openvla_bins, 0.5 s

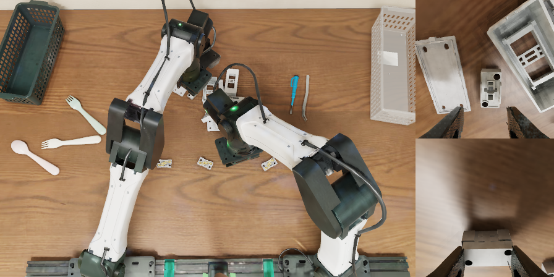R 78 49 908, 4 38 93, 95 -30 8, 36. L -46 -140 957, 1 29 96, 78 60 -19, 35. Camera 899, 1 -33 -94

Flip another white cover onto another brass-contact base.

128 128 128 128 128 128 88 128 132 137 125 126 129 100
